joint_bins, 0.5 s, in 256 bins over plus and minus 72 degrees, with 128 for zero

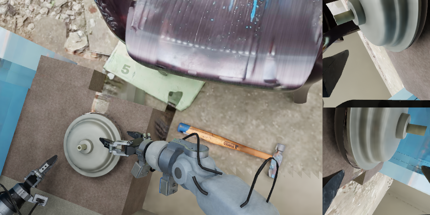R joints -50 73 -38 67 -98 10 13, 312 201 92, 27 87 -40, -21 46 86, 101. L joints 90 -40 -4 -56 83 -5 -57, 244 386 83, 73 -55 -41, -11 49 -86, 101. Camera 304 -200 1071, 9 26 -96, 2 -97 -26

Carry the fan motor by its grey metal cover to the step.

127 125 129 136 129 129 122 255 134 133 125 120 124 129 131 255
